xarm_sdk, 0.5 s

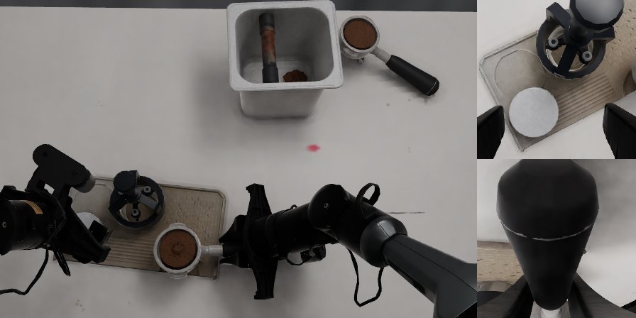R 267 -1 49, -4 63 -78, -100 -3 2, 25. L 302 209 124, 28 -22 -94, -55 -83 3, 76. Camera 100 -9 899, 35 -1 -94, -3 -100 0
right.set_servo_cartesian([266.8, -0.7, 48.5, 178.4, 39.2, -89.2])
right.set_gripper_position(216)
left.set_servo_cartesian([301.9, 208.8, 124.0, 178.2, -20.6, -33.1])
left.set_gripper_position(648)

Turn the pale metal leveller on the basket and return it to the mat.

right.set_servo_cartesian([266.9, -0.5, 48.7, 178.5, 39.1, -89.0])
right.set_gripper_position(0)
left.set_servo_cartesian([292.1, 234.7, 99.2, 179.0, -14.6, -30.3])
left.set_gripper_position(733)
